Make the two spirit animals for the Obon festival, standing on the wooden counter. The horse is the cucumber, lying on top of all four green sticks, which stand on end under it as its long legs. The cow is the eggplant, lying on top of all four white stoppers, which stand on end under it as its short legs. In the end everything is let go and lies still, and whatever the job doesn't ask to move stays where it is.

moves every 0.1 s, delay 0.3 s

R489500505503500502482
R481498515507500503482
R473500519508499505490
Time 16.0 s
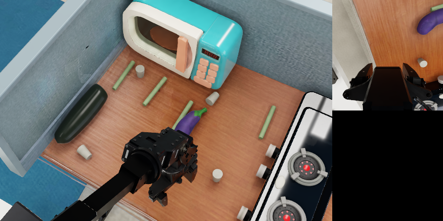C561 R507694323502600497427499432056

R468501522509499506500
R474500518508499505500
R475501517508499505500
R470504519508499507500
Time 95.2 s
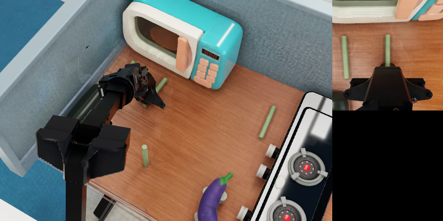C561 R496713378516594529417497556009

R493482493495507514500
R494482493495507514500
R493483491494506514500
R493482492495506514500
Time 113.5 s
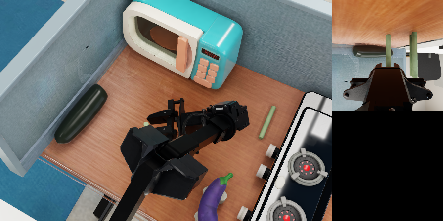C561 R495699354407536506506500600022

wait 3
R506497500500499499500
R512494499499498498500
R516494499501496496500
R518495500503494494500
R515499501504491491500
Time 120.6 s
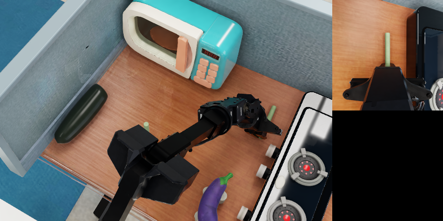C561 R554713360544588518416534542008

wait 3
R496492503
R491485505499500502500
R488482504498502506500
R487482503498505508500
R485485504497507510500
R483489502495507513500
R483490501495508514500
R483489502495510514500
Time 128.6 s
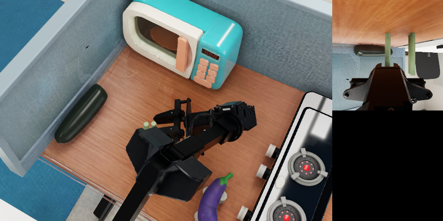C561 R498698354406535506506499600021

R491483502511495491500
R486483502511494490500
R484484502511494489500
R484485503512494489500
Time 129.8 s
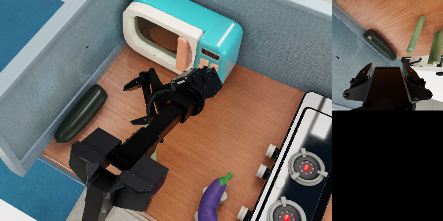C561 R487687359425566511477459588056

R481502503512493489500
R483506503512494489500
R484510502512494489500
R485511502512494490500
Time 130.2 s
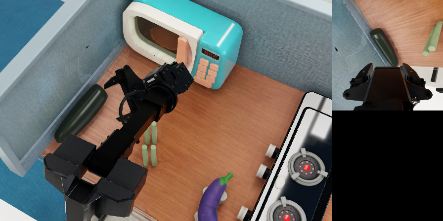C561 R480688362436574517463449578056

R485512503512494491500
R486513502511495490500
R486514502511495490500
R487513501509495492500
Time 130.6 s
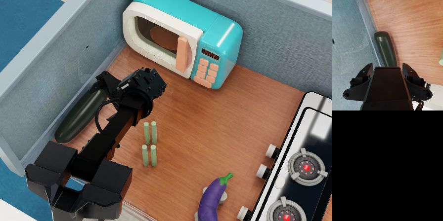C561 R474693364447580526447444564056

R490512500505497495500
R492510500503498497500
R496508500
R496506500502499498500
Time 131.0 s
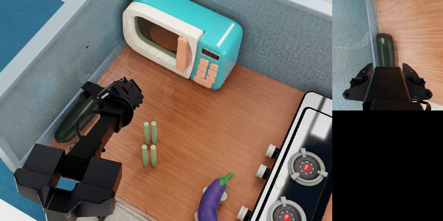C561 R469699365456583535435444551056

R496507501
R495506501501499499500
R495507501
R496507500
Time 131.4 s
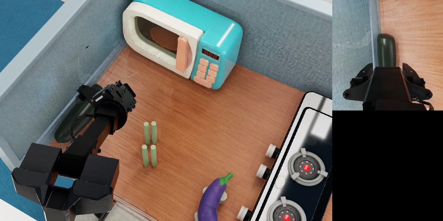C561 R468701366458582538432444547056

R497506499
R498503499
R499501499
hold
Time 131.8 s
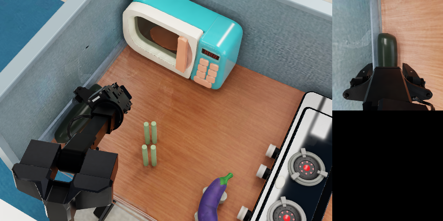C561 R466703367458582539431444546056

hold
R499502502
R499503504501500500500
R498504505
R497504505
R497503503
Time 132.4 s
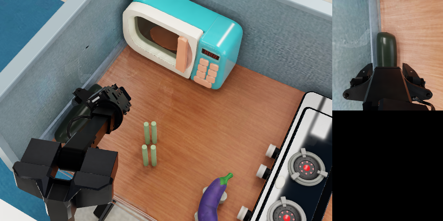C561 R466704367458583538431444546056

R497503502
R497503503
R497503503
R497504503
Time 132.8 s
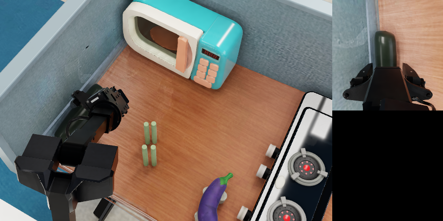C561 R464707367458583537431444547056

R498504504
R498503504
R498502504
R497503504
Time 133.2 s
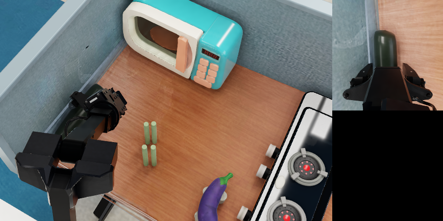C561 R463709368458583537431444547056

R498502503501500499483
R499500502500500499483
R499499502500500500491
R501499502501501500495
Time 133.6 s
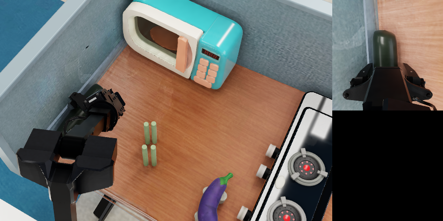C561 R462710368458583538431444547052

R500498502
R501499502
R501499501500500500506
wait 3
R504498497
R507496492499500501500
R509496491
R511496493
R512498491
R511499490
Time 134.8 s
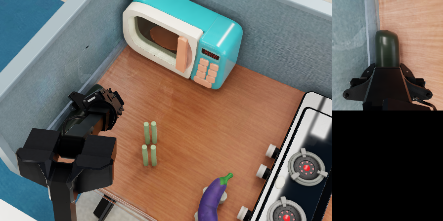C561 R463710369459583538431444547044

R509499492
R507499494
R504499495500500501514
R502498496500500501513
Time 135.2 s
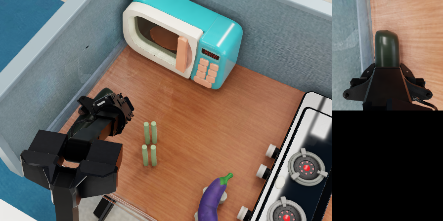C561 R467710366460583539431445547044

R500498497500499501508
R500499497
R500499497
R500499497
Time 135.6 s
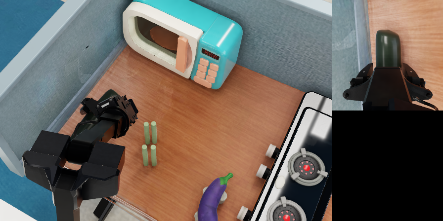C561 R469710366460583539431445546055

R500498501498501495500
R499497504497501491500
R499495506499499491500
R496497504497498489500
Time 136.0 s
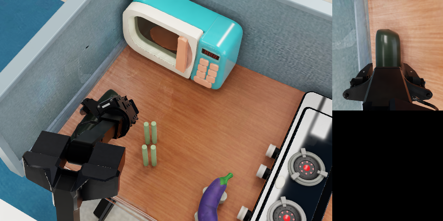C561 R469710365460584538431446547055

R497497503494500487500
R496499503493499486500
R496502502492498485500
R496501502493498485500
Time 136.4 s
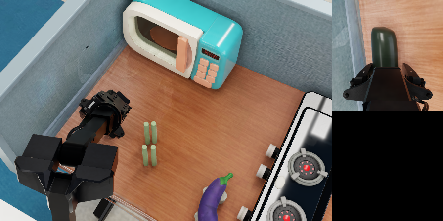C561 R470711363472591530425460553055

R495499502493499486500
R495500501493499487500
R496500502494498487500
R496501502496498492500
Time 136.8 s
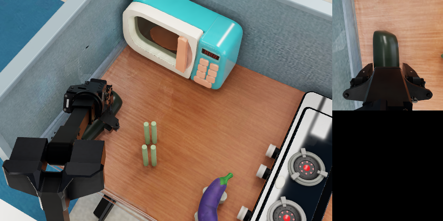C561 R471709364494598521420482557056

R496501502
R498501500
hold
hold
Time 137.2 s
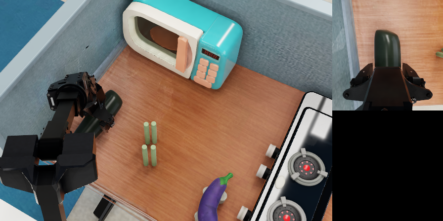C561 R470709364507599514418497557056

hold
hold
hold
hold
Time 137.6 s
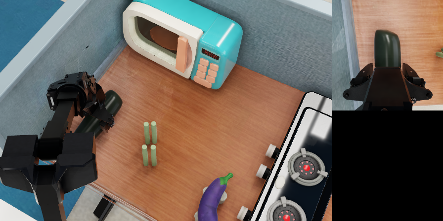C561 R470709364507599514418498557056

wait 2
R502501502
R505503504501500500500
R506504504
R505503503501500501500
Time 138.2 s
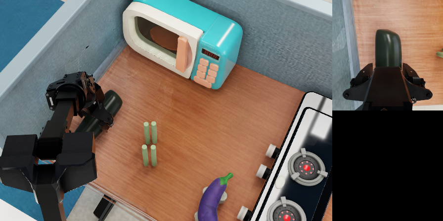C561 R470709365507599514417498556056

R504504503
R504506502
R504504502501500500486
R503501502502500500486
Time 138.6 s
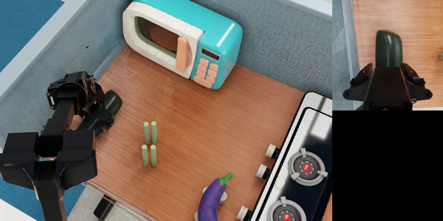C561 R470710365507599513417499556056

R502500502502500500492
R503500501501500500494
R502500501501501500494
R502500501501501501494
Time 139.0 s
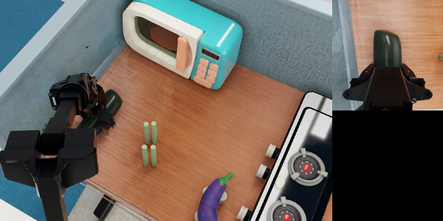C561 R470712365507599512417499556048

R502500501501500500504
hold
hold
hold
R501491499500499501500
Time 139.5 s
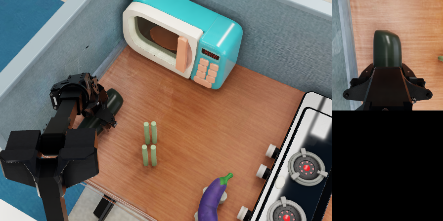C561 R471712365507599514417499556047

R502482498
R507475493499495500500
R510470488498491500500
R515466487500489500500
R520463486500486500500
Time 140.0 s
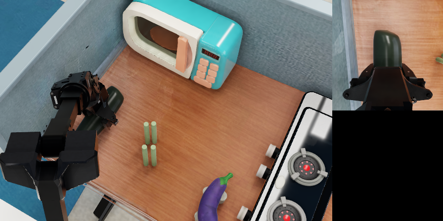C561 R472709365507599514415498553047

R525467483500486501500
R528472481501486501500
R530479479500487500500
R528485480500489500500
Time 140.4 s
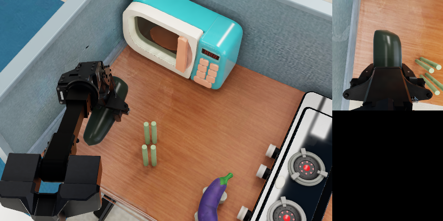C561 R477697362505599515407499536047

R522490484499492500500
R518494486499494501500
R515496488499494501500
R513497489499496500500
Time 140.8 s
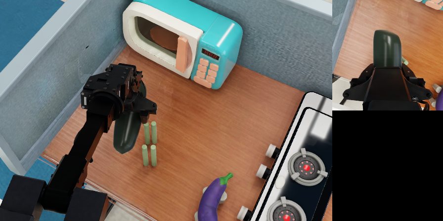C561 R490688355502598517401499514047

R508497492500498501500
R505501494500498501500
R505503496500498500500
R504504497
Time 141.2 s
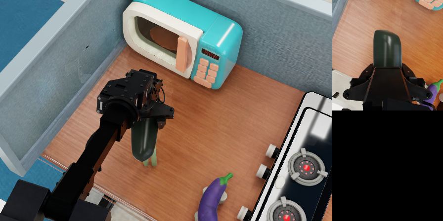C561 R496687351501599517400500506047

R501505497
R500508498499499501500
R499508499
R499506500
